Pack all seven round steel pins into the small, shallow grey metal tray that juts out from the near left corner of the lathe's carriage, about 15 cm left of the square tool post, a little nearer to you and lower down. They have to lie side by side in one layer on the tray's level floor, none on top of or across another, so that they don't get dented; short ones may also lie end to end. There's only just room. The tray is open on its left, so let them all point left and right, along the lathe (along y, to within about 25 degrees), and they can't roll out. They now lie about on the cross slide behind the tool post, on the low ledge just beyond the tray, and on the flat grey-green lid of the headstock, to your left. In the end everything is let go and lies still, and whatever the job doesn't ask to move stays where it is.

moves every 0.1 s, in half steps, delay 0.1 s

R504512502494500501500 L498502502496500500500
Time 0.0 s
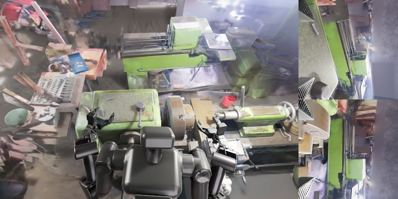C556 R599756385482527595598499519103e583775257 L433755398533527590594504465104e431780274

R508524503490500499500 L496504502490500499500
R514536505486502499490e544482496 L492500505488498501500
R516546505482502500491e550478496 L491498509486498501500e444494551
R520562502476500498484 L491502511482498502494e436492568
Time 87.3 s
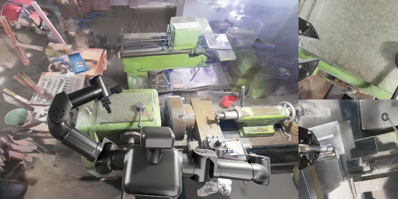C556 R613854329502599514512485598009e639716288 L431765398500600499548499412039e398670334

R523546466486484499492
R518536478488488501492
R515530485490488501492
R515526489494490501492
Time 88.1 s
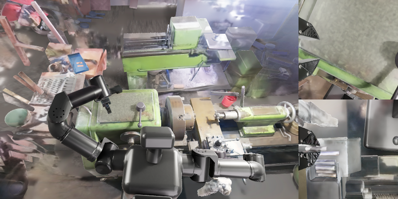C556 R618866322500600502496498600009e638723292 L431765398500600499548499412039e398670334

R504514498498496500492
R504516496
R504516496496496500492
R502510498
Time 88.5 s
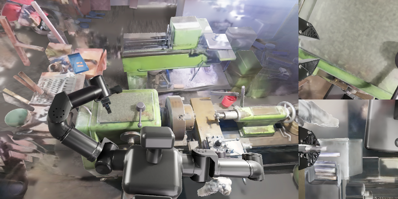C556 R619869321500600500494500600009e638724293 L431765398500600499548499412039e398670334

hold
hold
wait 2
R500514502
R500524502500500502492
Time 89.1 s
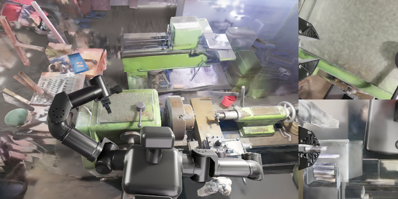C556 R619870321500600499493501600009e638726294 L431765398500600499548499412039e398670334

R498520500
R502518496
R500518496
R500518496
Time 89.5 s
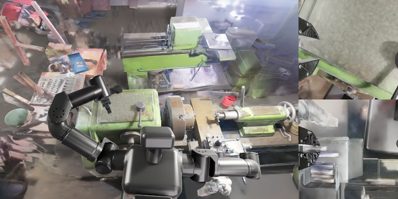C556 R619874322499600500493500600009e637729295 L431765398500600499548499412039e398670334

R500514496
R500512496
R500512496
R500510496
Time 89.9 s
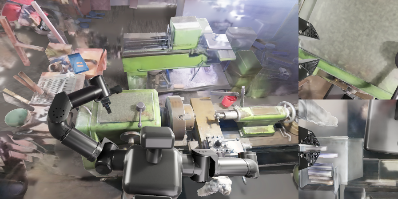C556 R619876322499600499493500600009e637731297 L431765398500600499548499412039e398670334

R500508496
R500504498500502500514
R500502498500502500505
R500500500
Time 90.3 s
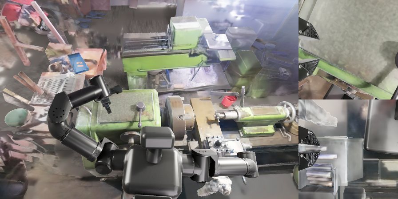C556 R619878321499600499493501600013e636732297 L431765398500600499548499412039e398670334

R500500502
hold
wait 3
R500480500
R500460500
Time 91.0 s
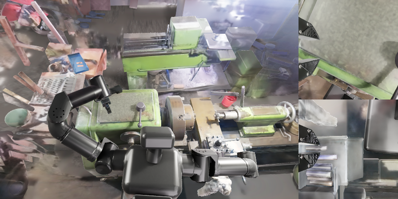C556 R619877321499600499493501600014e636731297 L431765398500600499548499412039e398670334

R489442509504506500505
R473432516508510497505
R452422528512518497515
R443416539516526497513
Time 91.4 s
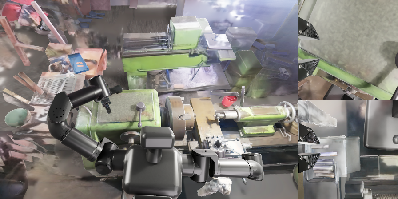C556 R616866323501600502499498600019e638724293 L431765398500600499548499412039e398670334

R442416555518528498509
R447416563516530501500
R458418576516532501500
R465420583516532503500
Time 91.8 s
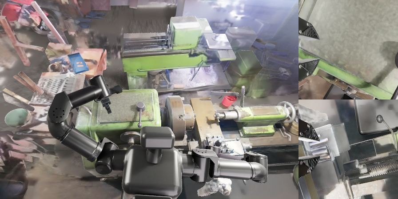C556 R606850332504599511522488597029e639718290 L431765398500600499548499412039e398670334

R478426590516532503500
R490432595514532503500
R498444593512530505500
R504452588512526505500
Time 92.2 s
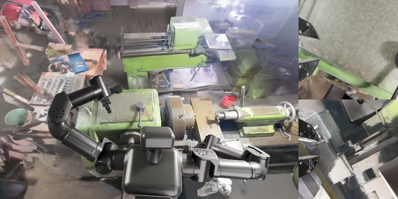C556 R602837347505598517545483588029e639717293 L431765398500600499548499412039e398670334

R509472555508516501500
R511478553506516503500
R513478555504524506500
R523472576506528505500
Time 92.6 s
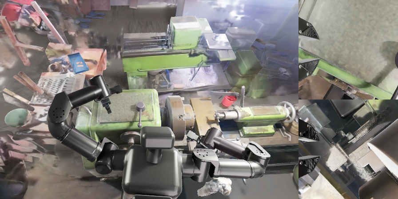C556 R602831357504598520559482579029e639718297 L431765398500600499548499412039e398670334

R525476576504530506500
R529482576504532506500
R528486574504530506500
R534494571504532506500
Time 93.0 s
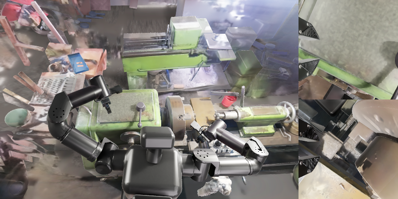C556 R606828371503598521575484564029e638719302 L431765398500600499548499412039e398670334

R534498569503534508500e490528527
R536506569503534508500e488534529
R535516557501536508500
R536526551497536508500
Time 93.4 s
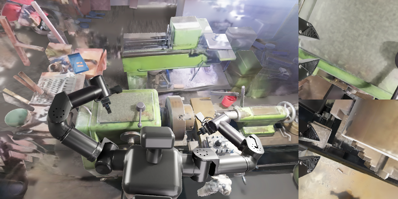C556 R613827385503598522589488544029e636724309 L431765398500600499548499412039e398670334

R537524557499536508500
R535530553499538506500
R536532551501538506500
R532540547501538508500
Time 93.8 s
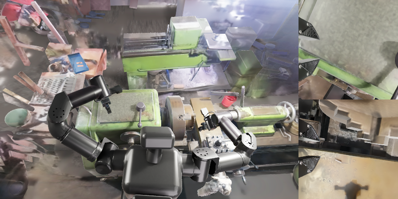C556 R620833395502598519598494519029e632730317 L431765398500600499548499412039e398670334

R534546543499538506500
R529550532498534504500
R522544526500528504500
R517536517500522502500
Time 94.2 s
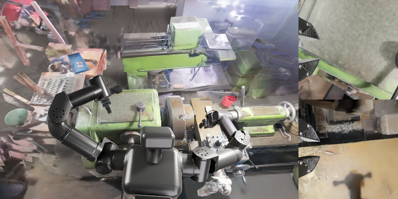C556 R625842403503598518600498495029e627737324 L431765398500600499548499412039e398670334

R511530511498518502500
R509526507498514502500
R509522507500510500500
R507516507500508500500
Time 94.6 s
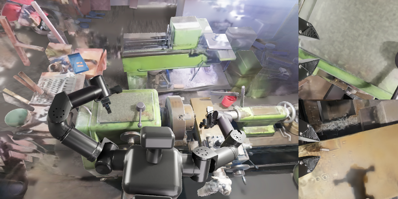C556 R628848405503598517599500483029e623740328 L431765398500600499548499412039e398670334

R504512504
R504512504500504500500e492516501
R502512504502504500500e492516501
R496516500500506502500
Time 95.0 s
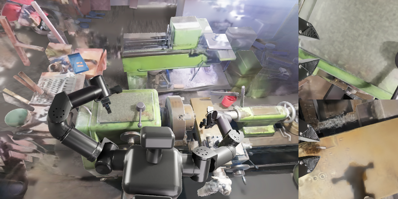C556 R629850407504598518598500480029e621742330 L431765398500600499548499412039e398670334

R504516500
R504508502
hold
hold
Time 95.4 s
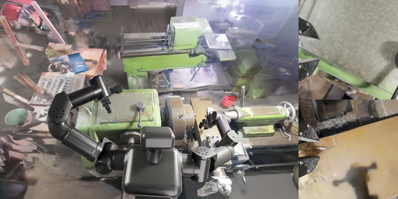C556 R629852406504598517597500478029e620744330 L431765398500600499548499412039e398670334

hold
R502504504500494500500
R500506504500486500500
R498514504500484500494
R500520504500484500494
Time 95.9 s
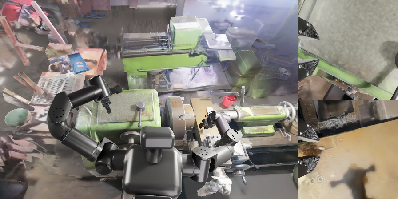C556 R629853407502598517599500484029e619744331 L431765398500600499548499412039e398670334

R500516502500490500500
R500512502500496500492
R500514504500500500493
R500516504500500500495
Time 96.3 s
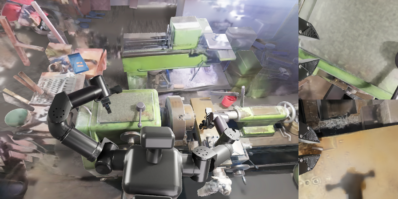C556 R629857408501598518599501490021e617744333 L431765398500600499548499412039e398670334

R500510502
R500508502
R500510502
R500508502
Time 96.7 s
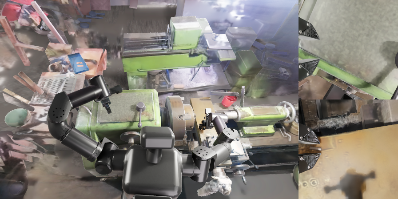C556 R629859408501598518599501490018e615745334 L431765398500600499548499412039e398670334

R500506502
R500504502500500500482
R500502500500500500482
R502500500500500498489
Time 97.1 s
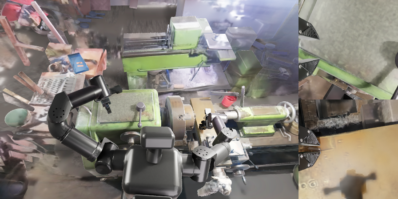C556 R629860408501598518599501490009e614746335 L431765398500600499548499412039e398670334

R502500500500500498494
R498500500500500500494
R498500498500500500494
R500500500
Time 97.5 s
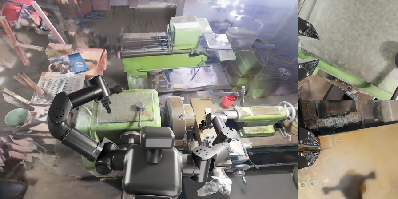C556 R629860409502598518599500490007e614746335 L431765398500600499548499412039e398670334

hold
hold
hold
hold
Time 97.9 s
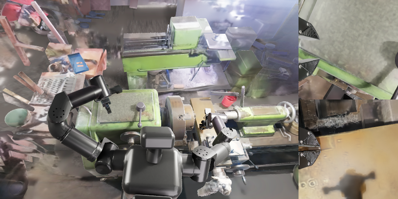C556 R629860409502598518599500490007e615746335 L431765398500600499548499412039e398670334

R497480494
R497460490500498500494
R490440479502488500494
R477432468504480500494
R466428453504472500494
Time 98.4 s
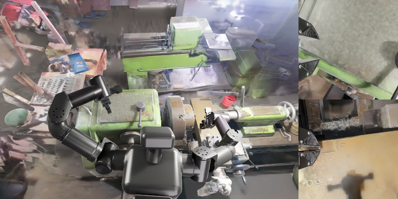C556 R626851406501598519600500495007e622741329 L431765398500600499548499412039e398670334

R457426441504464498494
R454436436504462498494
R456448435504462496494
R461464437502464496494
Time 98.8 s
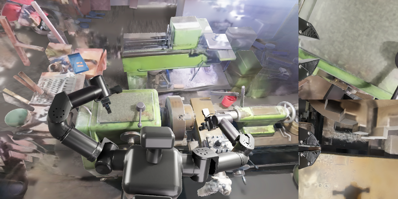C556 R618837395497598521598499519007e632732315 L431765398500600499548499412039e398670334

R459472441502466496494
R463480439502466496494
R464486435500466496494
R468496428499464494494
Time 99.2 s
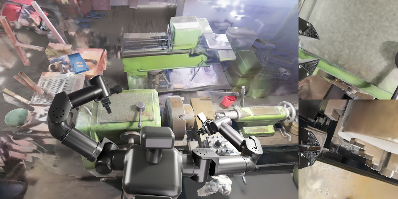C556 R610832383495597522590495543007e637725306 L431765398500600499548499412039e398670334

R468500430500464496494
R469510424498464496494
R476516426497464494494
R477524424496464496494
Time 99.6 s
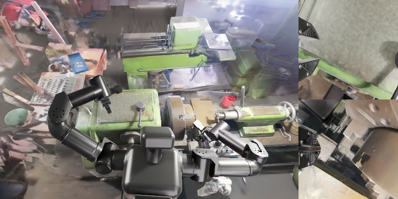C556 R605832370494598521576491565007e638720299 L431765398500600499548499412039e398670334

R480528425494466499494
R488534425494468497494
R490538427494468497494
R492540424492468499494
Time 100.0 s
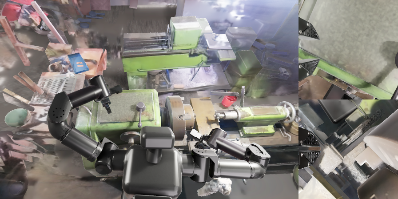C556 R602837358492598517557490582007e639717294 L431765398500600499548499412039e398670334

R496542426492468501494
R502544428494470501494
R506548429494472499494
R510550431492472501494
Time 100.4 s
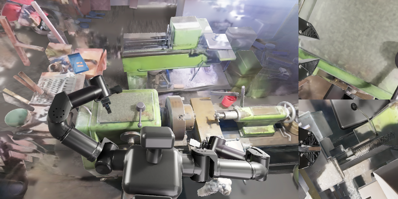C556 R601845345489599513536492593007e639717292 L431765398500600499548499412039e398670334

R509548435492472503494
R513550437492472501494
R513552437492472503494
R513550443494474503494
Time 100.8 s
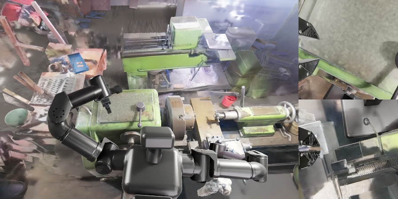C556 R603855334486599506515496599007e639719291 L431765398500600499548499412039e398670334

R516542450494480503494
R509532463494486503494
R510528473496488502494
R504524478498490502494
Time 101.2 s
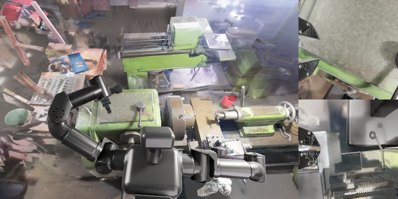C556 R606862326484599501501499600007e639722291 L431765398500600499548499412039e398670334

R506520479498492500494
R503516486498494502494
R503512490
R503512492500496500494
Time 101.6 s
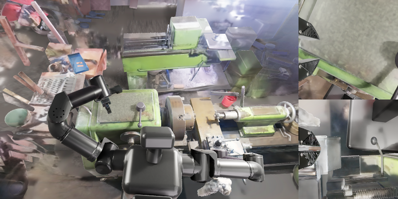C556 R607866323483599499496500600007e638724292 L431765398500600499548499412039e398670334

R501514492
R499514492498496502494
R501514492
R502510496
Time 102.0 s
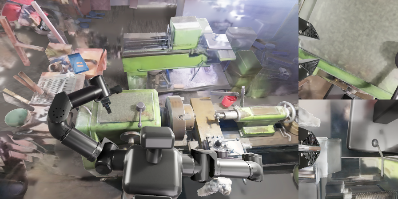C556 R607868321482598499494500600007e638726292 L431765398500600499548499412039e398670334

R500504496
Re499504490
hold
R499502492
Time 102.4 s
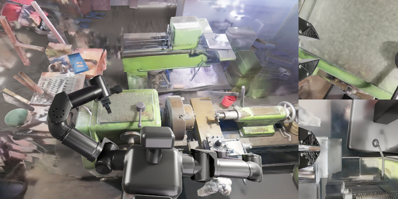C556 R607869322482598499493500600007e638727292 L431765398500600499548499412039e398670334

R499502492
hold
hold
hold
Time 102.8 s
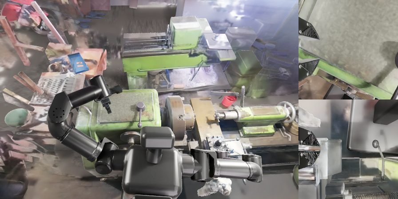C556 R607869321482598498493500600007e638727292 L431765398500600499548499412039e398670334

hold
hold
hold
hold
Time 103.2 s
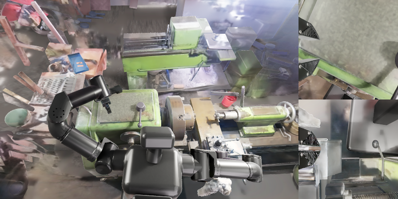C556 R607869321482598498493501600007e638727292 L431765398500600499548499412039e398670334

R500514500
R500526498500500504494
R500522498
R506518497
R502518498
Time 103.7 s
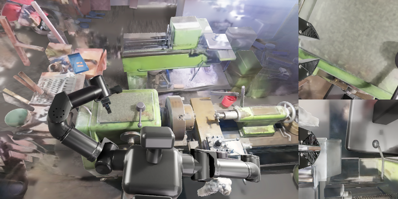C556 R607873321481598498493500600007e637730292 L431765398500600499548499412039e398670334

R498518498
R500514498
R500512498
R500512498
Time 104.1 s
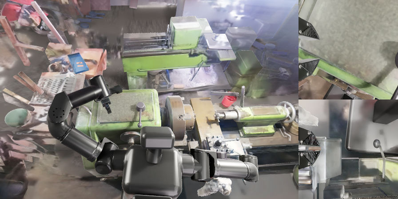C556 R607876321480598498493500600007e636733293 L431765398500600499548499412039e398670334

R500510498
R500506498
R500502498500500500514
R500502500500500500506
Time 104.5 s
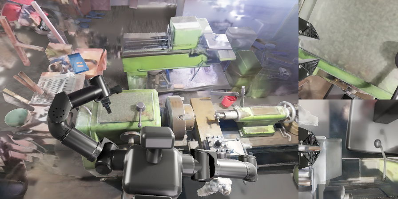C556 R607877321480598498493500600007e636734293 L431765398500600499548499412039e398670334

R500500500
hold
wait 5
R502478500
R500456500
